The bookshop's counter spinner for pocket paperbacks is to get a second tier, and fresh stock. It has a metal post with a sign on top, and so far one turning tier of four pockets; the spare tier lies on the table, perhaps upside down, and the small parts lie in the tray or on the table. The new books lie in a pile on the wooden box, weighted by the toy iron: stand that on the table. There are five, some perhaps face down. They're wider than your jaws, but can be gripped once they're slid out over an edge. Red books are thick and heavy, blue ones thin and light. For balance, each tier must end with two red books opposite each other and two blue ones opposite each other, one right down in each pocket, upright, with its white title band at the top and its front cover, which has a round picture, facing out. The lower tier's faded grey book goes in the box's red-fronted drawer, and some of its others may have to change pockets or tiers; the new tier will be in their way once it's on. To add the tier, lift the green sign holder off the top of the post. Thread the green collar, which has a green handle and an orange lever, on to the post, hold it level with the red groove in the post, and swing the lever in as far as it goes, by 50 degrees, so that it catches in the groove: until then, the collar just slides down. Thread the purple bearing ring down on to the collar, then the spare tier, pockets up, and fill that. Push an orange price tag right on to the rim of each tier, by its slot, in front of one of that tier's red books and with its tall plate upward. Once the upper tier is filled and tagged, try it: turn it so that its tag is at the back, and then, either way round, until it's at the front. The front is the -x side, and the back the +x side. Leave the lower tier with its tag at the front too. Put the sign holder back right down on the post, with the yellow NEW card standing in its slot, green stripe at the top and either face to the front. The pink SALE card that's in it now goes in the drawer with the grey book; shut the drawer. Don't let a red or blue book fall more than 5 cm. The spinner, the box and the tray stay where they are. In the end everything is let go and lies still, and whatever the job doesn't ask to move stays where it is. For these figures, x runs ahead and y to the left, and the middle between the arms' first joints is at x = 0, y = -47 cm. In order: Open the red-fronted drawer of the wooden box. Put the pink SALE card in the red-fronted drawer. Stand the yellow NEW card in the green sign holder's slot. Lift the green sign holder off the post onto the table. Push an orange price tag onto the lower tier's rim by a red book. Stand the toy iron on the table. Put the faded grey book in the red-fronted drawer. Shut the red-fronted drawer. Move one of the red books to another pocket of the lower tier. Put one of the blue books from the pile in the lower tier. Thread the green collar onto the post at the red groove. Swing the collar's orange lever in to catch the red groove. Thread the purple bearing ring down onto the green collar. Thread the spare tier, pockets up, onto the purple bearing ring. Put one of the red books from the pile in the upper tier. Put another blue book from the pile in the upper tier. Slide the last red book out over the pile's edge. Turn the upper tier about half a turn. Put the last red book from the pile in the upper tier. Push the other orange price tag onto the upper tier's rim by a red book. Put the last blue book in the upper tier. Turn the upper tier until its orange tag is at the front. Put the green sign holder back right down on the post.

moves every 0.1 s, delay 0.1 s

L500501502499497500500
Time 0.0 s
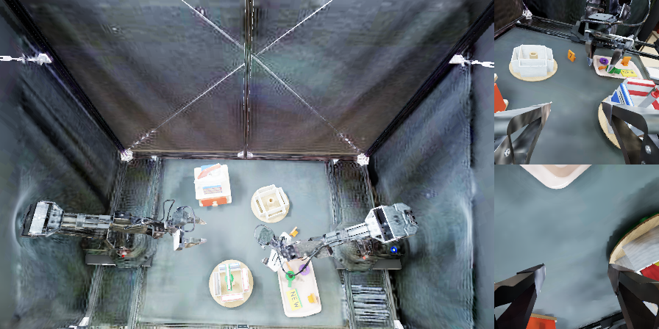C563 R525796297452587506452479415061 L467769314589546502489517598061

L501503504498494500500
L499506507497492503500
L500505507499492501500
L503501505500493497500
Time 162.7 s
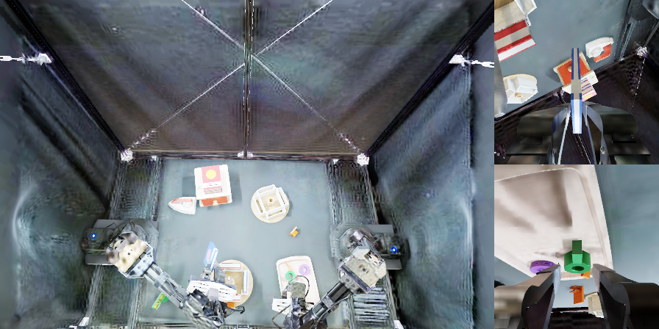C563 R550804264509577563401499515030 L476751283487561578590541484011

L501515469490492487490
L501511477492494490490
L501514479493495490490
L501516481492495489490
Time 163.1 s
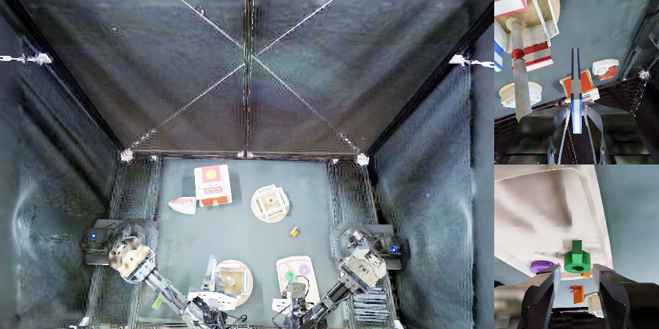C563 R550804264509577563401499515030 L476757275488569571595528489011

L501517481492495489490
L499511487495497494490
L498511492496497495490
L499512495496497495490
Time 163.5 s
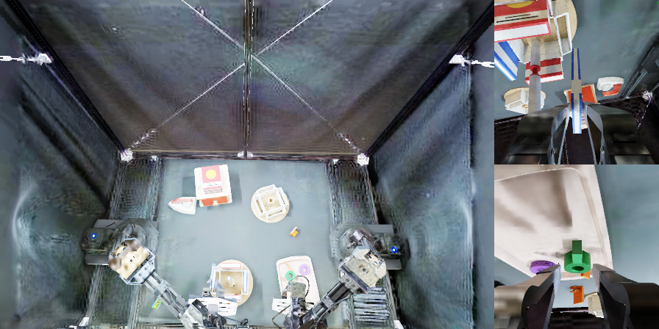C563 R550804264509577563401499515030 L477762270491575566598517494011

L499512496496497495490
L498509496496498496490
L498505497496498496490
L498504497497498495490
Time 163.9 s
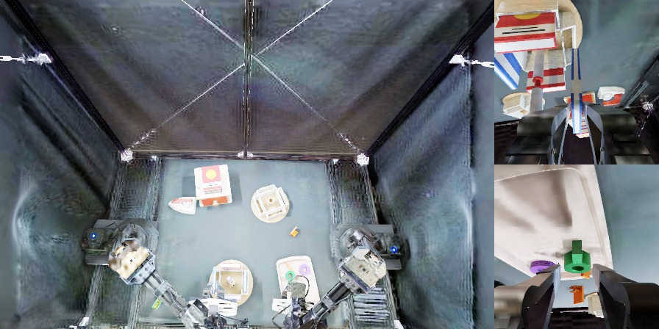C563 R550804264509577563401499515030 L477767268492577563599513497011

L498502497497498495490
L498501497496498495490
L498498498496499496490
L498495499497500497490
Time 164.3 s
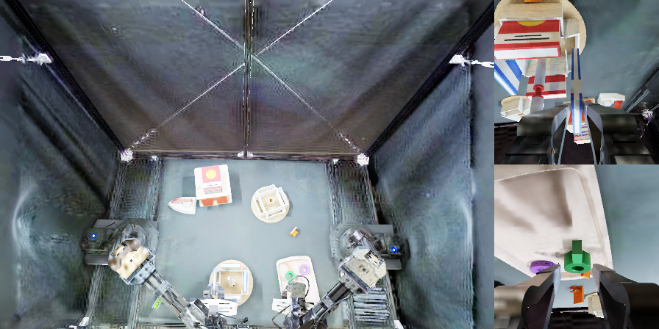C563 R550804264509577563401499515030 L477771268493579561600509499011

L498493499498500498490
L498492499498500497490
L498492499498500497490
L498491499
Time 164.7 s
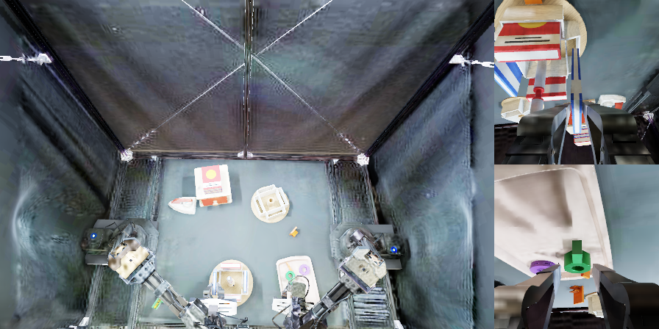C563 R550804264509577563401499515030 L477771268494579560600509499011

L498494499
L499497499
hold
hold
